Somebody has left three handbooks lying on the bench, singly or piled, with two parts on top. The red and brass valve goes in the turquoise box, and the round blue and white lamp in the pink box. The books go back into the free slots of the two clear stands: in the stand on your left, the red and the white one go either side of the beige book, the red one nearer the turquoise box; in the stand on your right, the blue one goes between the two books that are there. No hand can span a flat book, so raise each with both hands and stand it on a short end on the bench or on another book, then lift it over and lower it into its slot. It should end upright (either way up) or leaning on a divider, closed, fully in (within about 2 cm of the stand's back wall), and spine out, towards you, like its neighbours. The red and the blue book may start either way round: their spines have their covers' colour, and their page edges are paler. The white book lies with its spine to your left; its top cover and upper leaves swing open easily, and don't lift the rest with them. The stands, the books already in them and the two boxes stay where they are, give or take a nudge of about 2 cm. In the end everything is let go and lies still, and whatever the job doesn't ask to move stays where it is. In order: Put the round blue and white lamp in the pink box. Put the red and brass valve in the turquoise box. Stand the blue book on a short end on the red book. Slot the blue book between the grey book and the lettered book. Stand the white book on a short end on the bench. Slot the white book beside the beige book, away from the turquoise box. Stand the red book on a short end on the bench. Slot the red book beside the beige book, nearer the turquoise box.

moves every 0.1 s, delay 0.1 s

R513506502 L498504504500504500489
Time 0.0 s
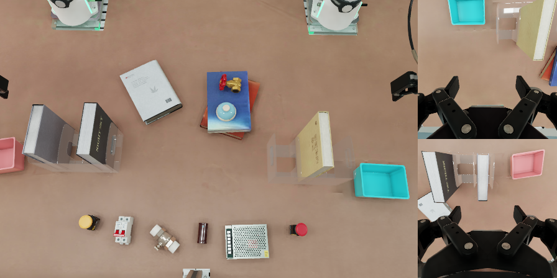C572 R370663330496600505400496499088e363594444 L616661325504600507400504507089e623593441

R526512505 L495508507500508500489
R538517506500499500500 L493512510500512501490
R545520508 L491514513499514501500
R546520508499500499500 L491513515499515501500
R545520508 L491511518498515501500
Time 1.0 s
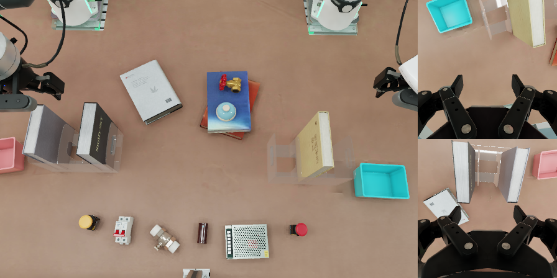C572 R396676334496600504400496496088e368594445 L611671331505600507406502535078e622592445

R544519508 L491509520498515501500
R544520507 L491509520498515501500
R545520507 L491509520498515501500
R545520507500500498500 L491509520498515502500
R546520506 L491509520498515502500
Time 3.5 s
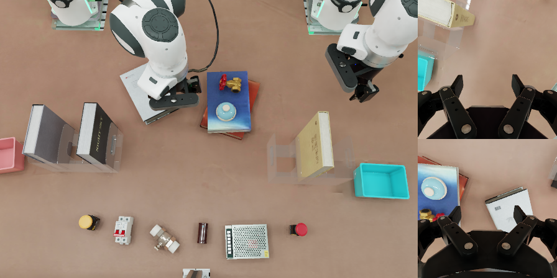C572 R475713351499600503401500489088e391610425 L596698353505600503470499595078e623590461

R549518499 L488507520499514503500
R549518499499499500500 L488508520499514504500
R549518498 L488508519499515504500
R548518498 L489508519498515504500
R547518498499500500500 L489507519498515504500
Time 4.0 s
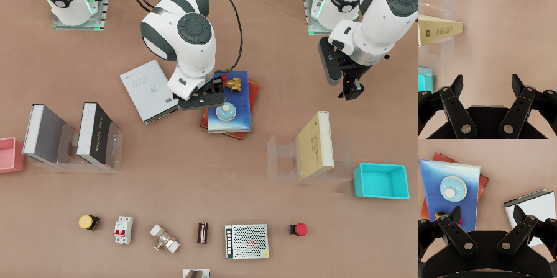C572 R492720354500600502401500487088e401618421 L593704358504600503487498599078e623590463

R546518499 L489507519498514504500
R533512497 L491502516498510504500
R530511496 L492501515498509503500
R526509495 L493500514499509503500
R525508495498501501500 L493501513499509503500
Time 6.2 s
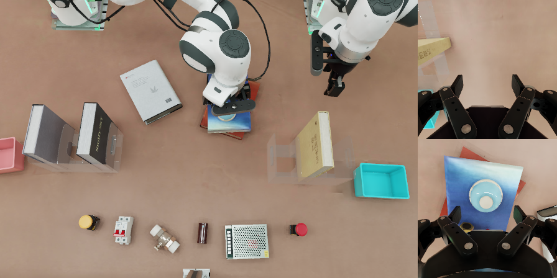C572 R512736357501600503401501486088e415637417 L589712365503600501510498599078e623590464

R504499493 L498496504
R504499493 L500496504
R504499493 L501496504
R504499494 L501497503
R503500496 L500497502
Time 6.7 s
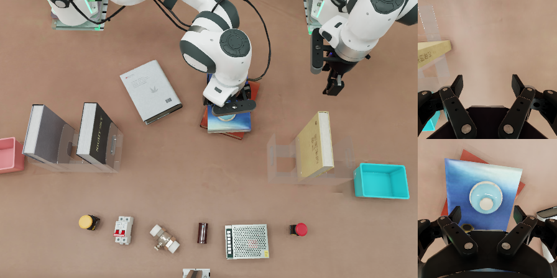C572 R512735356500600501401501486088e415638417 L588712365501600501511499599078e624590465

R502500498 L500498502
L500498501
L500498501
L500498501
L500498501
L500498501
L500498501
L501498501
L501499501
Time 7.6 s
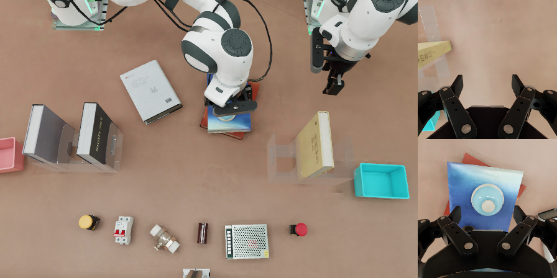C572 R513735355501600500401501487088e416639417 L588712365501600501511499599078e624590466

hold
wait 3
R499507500
R499514500
R499514500
R500516500
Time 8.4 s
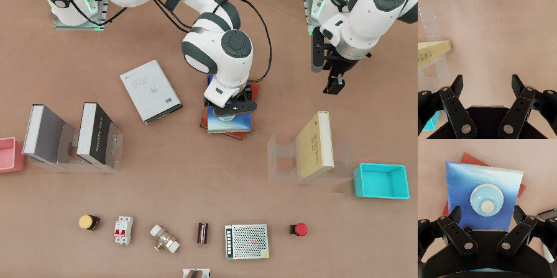C572 R513737355500600501401500487088e416639417 L588712366501600500511500599078e624590466

R502514499
R503512499
R503511499
R503510499
R502510499
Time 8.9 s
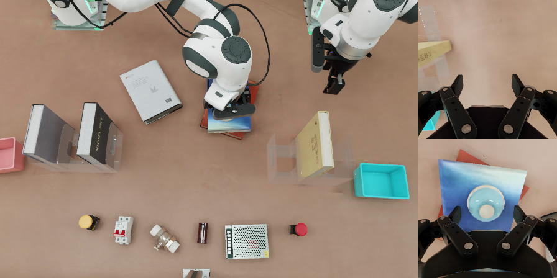C572 R512742355499600501401500486088e416641416 L588712366501600500511500599078e624590466

R502510498
R502508498
R502505498
R502502499
R502500499
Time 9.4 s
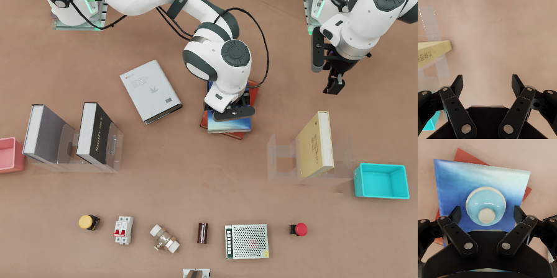C572 R512745355499600501401499487088e417643416 L588712366501600500511500599078e624590466

R502499499
R502499499
R502499498
R501500499
hold
hold
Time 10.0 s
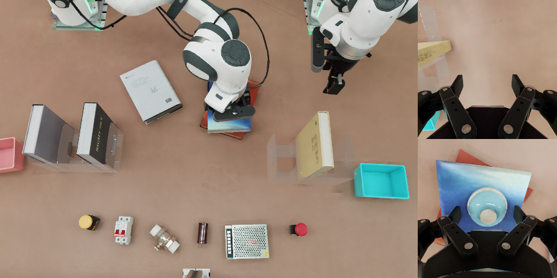C572 R513745355500600501401500487088e417643416 L588712366501600500511500599078e624590466

hold
R500500500500500500460
R499500500500500500460
R499500500500500500460
R499500500500500500460
R499500501500499500460
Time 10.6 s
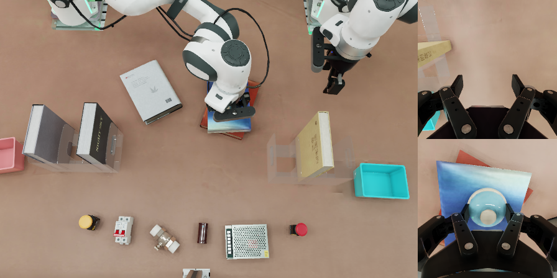C572 R513745355500600501401500487062e417643416 L588712366501600500511500599078e624590466

R499500501500499500460
R499500501500499500460
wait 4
R498486501 L486503503
R496472500 L472506506
R483465500 L459508509
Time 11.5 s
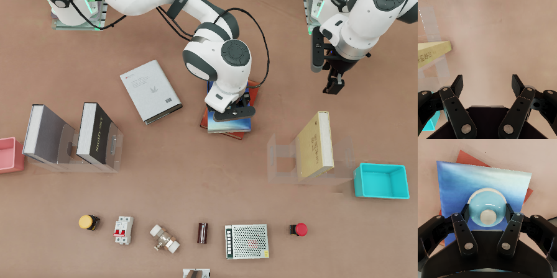C572 R513745355500600500401500486062e416642416 L587712366500600501511499599078e624590466

R470461500 L451511509
R455464502 L448514507
R446468504 L448516505
R444471506 L449517503
R446473509503499500490 L448516501
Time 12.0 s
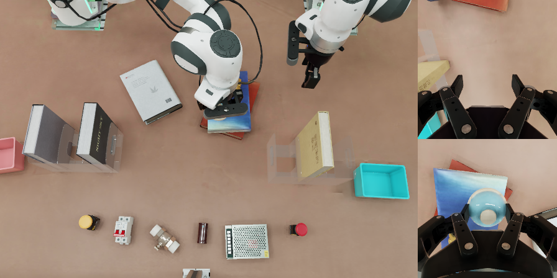C572 R504734351500600497401499486062e411632417 L571714372500600500513500599078e622590465

R448473512504500499490 L446515500
R450474513504500498490 L445515500
R451473513504500498490 L444515501
R452473512504499498490 L444515501
R452473511504499498490 L445516501
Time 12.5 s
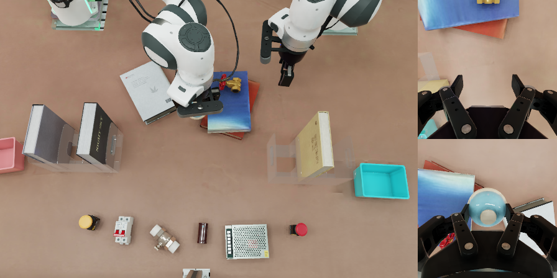C572 R486726349498600497401498487062e400618420 L554717376500600500512500599078e617591459

R453473511504499497490 L445516500
R454474510504500497490 L446516500
R454474509503500497490 L446516499
R454474509503500497490 L447517498
R455474509503500497490 L446517498
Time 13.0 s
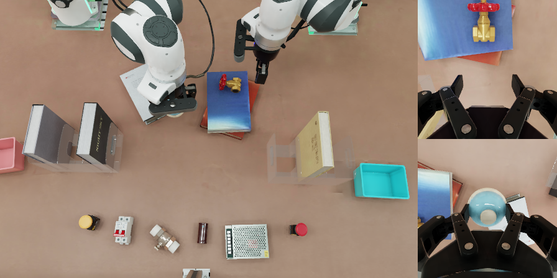C572 R469718348498600498401497486062e390609425 L537721380499600502512499599078e611592451

R455474509503500497490 L456528496
R455474508503500497490 L465538495
R455474507503500497490 L478534493
R455474507503500497490 L486525492
R455473507503500498490 L491514491
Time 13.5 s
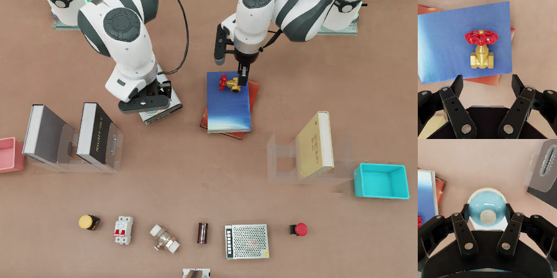C572 R453711346498600498401498486062e382602432 L525729382499600502512498599078e604596443

R454473507503500498490 L492505490
R454473506503500498490 L494502490
R454473506503500498490 L494502491
R455474506503500498490 L495503492
R455475506503500498490 L496504492
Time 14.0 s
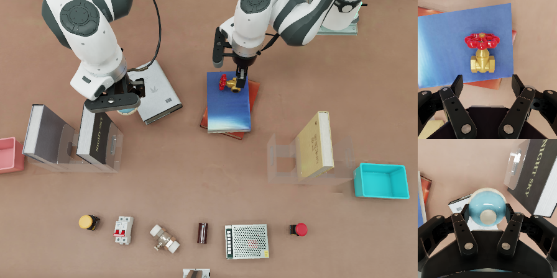C572 R436703343498600498401498486062e376597439 L524730381499600503511498599078e603597440

R455480505503500497490 L496504492
R454485504503500497490 L496504492
R453490504503500497490 L496504492
R454493504503500497490 L496504492
R455495503503500497490 L495504493
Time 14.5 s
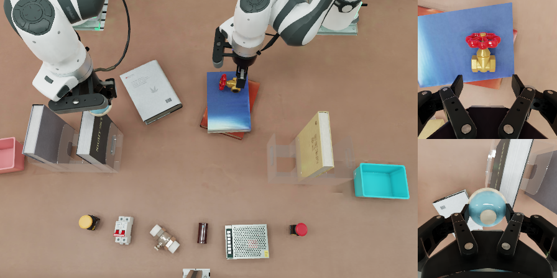C572 R418698340497600498401497486062e371595444 L524730381500600502511499599078e603597440

R455495503503500496490 L495504495
R456495502502500496490 L496504498
R456494501502500496490 L498503499
R457494500502500496490 L499502500
R458494499501500496490 L499501500
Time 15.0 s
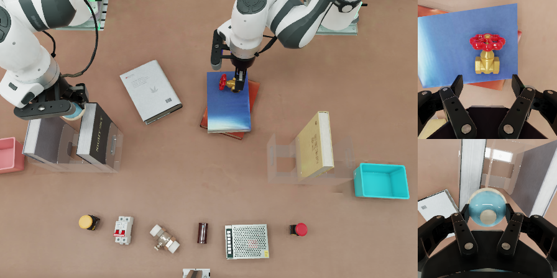C572 R400698337497600499401497486062e368594446 L523731380501600501511499599078e602598439

R459495498501500496490
R459495498501500496490
R459496497501500496490
R459496496501500496490
R459496495501500496490
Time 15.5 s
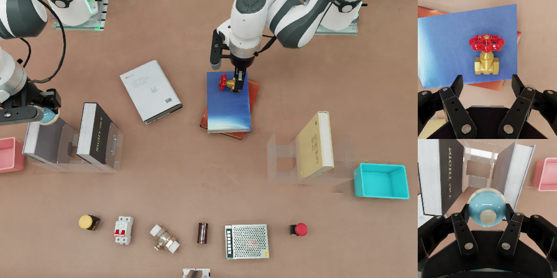C572 R382698334496600500401496486062e365593446 L523731380501600500511499599078e602598439

R459496493501499496490
R460497491501499496490
R460497488500500496490
R461501486500500496490
R462505483500500496490
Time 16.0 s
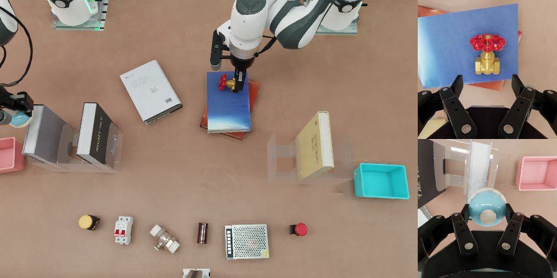C572 R364698332496600500401496486062e362594445 L523732379501600501511499599078e602598438

R465515482501499496490
R468523481501499496490
R470529480501500496490
R471532480501500496490
R470531480500500496490
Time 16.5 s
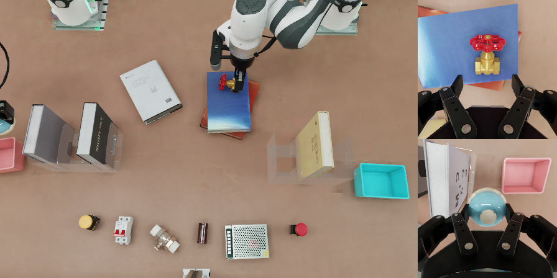C572 R349705328497600500401497485062e360596440 L523732380501600501511499599078e602598438

R470530480500500496490
R469529481500500496490
R470529481500500496490
R470529480500500495490
R470529480500500495490
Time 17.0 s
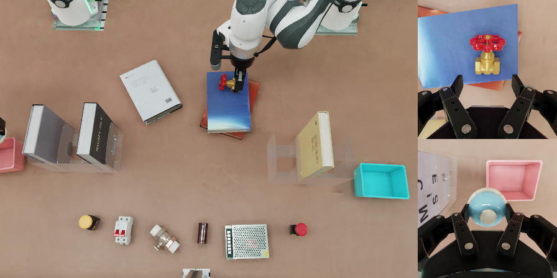C572 R336717324496600501401496485062e356600431 L523732380501600501511499599078e602598438

R480521483500500495490
R481519483500500496490
R484516483499500496490
R485515484499500496490
R489511486499501496490
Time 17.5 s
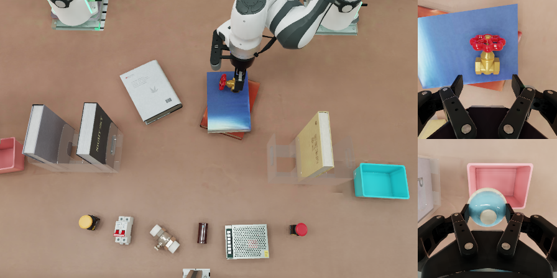C572 R326726321496600501401497485062e353604424 L523732380501600501511499599078e602598438

R491511488499501496490
R494510488499501496490
R495510489499500495490
R496509490499500495490
R495508490499500496490
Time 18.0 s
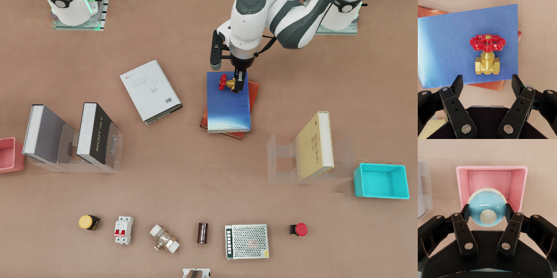C572 R323730319497600501401497485062e352607420 L523732380501600501511499599078e602598438

R495507490499501496490
R496507490499501496490
R496507490499501496490
R498505491499500496490
R500503492499500496490
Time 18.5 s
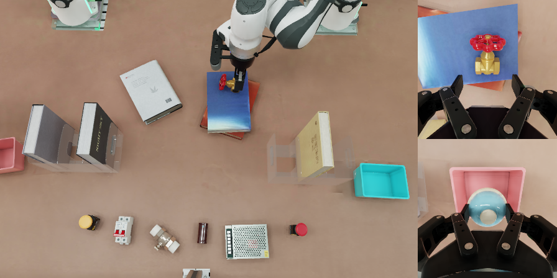C572 R320733318497600501401497485062e351609419 L523732380501600501511499599078e602598438

R501501492499500496490
R501499493499501496490
R501499493499501496490
R502499493499501496490
R502499493499501496490
R502499493499501496490
R502500494499501496490
R502500494500501496490
R501500495500500496490
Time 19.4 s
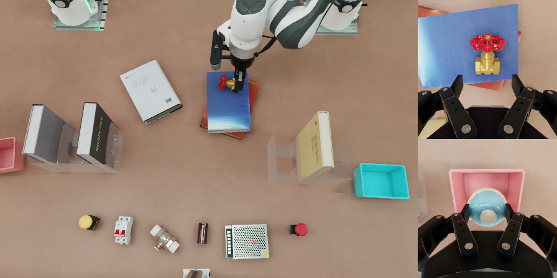C572 R320734317497600501401497485062e350609418 L523732380501600501511499599078e602598438

R500500496500500497490
R501500497500500497490
R501500497
R501500497
R501500497
R501500497
R501500497
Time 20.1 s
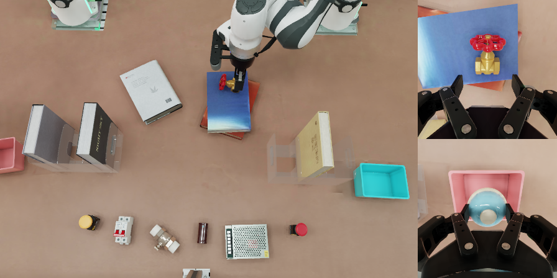C572 R320734317498600500401498485062e350610418 L523732380501600501511499599078e602598438

R501500498
hold
hold
R502499501
R502499501
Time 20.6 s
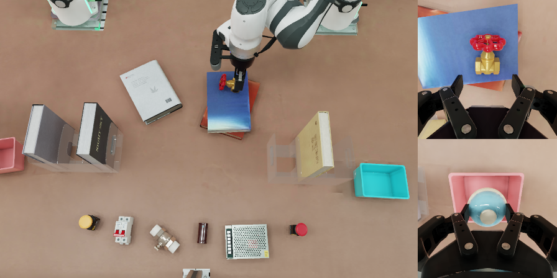C572 R320734316500600500401500485062e350610417 L523732380501600501511499599078e602598438

R502499501
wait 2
R502513501 L500511500
R502526501 L500522500
R501537500 L500532500
R501541499 L500538501
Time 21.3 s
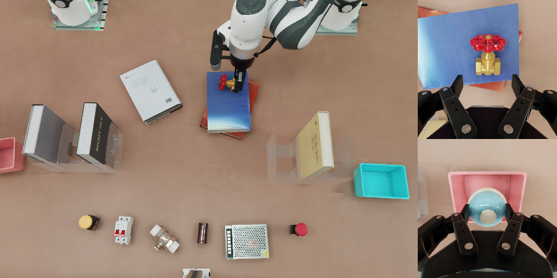C572 R320737317500600501401500485062e350611416 L523733379500600500512500599078e601598438

R501535498 L500535501
R501529498 L499528501
R501521497 L498520500
R501516497 L498514500
R501513496 L498510499
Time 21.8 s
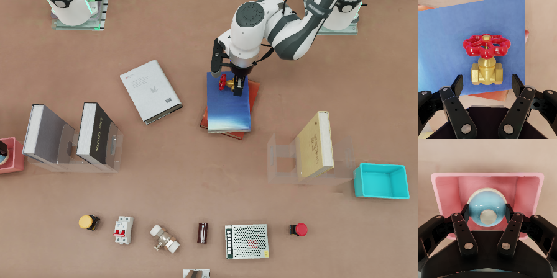C572 R320750317500600502401500485062e348616411 L523743380500600501513499599078e599601433

R501511496 L498509499
R501508496 L498508499
R501507496 L498507500
R502508497 L498506500
R502509497 L498506500
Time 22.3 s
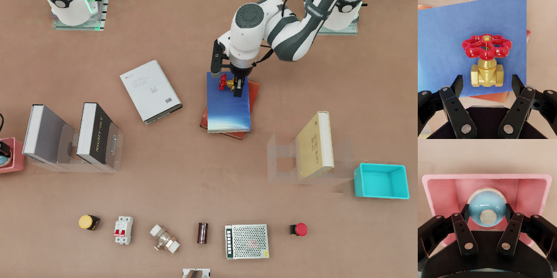C572 R320753317500600502401500485062e348618409 L523744380500600501513499599078e598602432

R502509497 L498506500
R502506497 L498506499
R502503497 L498505500
R502501496 L499504499
R502500496 L499502499
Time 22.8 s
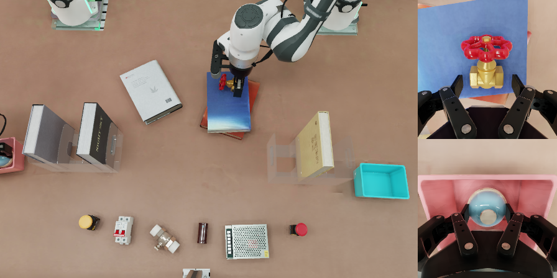C572 R320756317500600502401500485062e348619408 L523745380501600501511499599078e598602432

R502500497 L499501498
R502500497 L499501498
R502500497 L499501499
R502500497 L498501499
R502500497 L498501499
R502500497 L498501499
R502501498 L499501499
L499501498
L499501498
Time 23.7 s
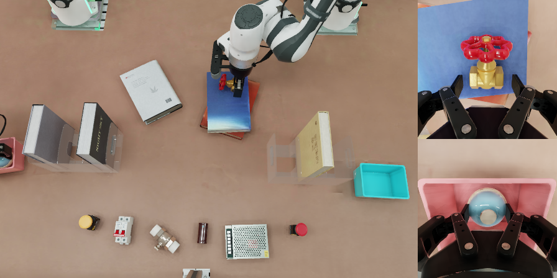C572 R320756316500600501401500485062e348619408 L523745380501600501511499599078e598602431

L499501499
L498501499
L498501499
L498501499
L498501499
L499500499
L499500499
R500500502500500500514 L499500499500499500460
R501500502500500500508 L499500499500499500460
R501499502500500500508 L499500499500500500460
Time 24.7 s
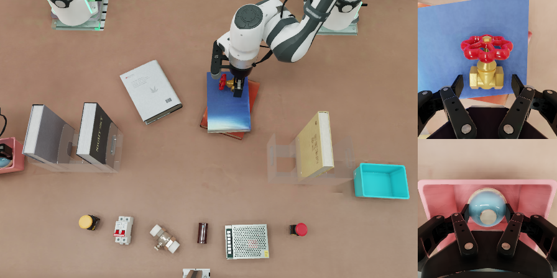C572 R320756316500600500401500485065e348620408 L523745380501600501511499599069e598602431

L499500499500500500460
L499500499500500500460
L499500499500500500460
L499500499500500500460
hold
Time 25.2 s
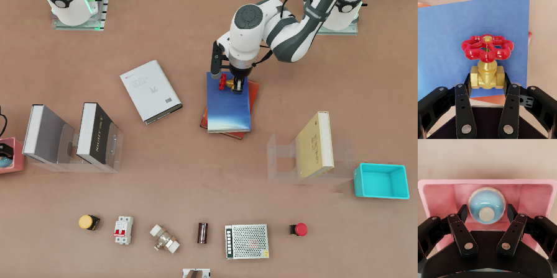C572 R320756316500600500401500485070e348619408 L523745380501600500510500599050e598602431

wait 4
R500484501 L501486500
R500470501 L503471501
R500457501 L517467506501494500490
R501449504 L532465512501488499490
R502447507 L546466517501484500490
R503449510 L557469521501481500490
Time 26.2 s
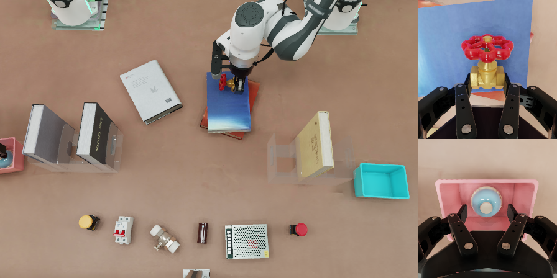C572 R320745315500600499401500485070e348615412 L524741378501600500505500600049e599601434

R511462521 L564471522501480500490
R518473531 L566472521501480500490
R525483539502499501500 L565473517500480500490
R528487544 L563474514500479500490
R528487544502499501500 L562474510500479501490
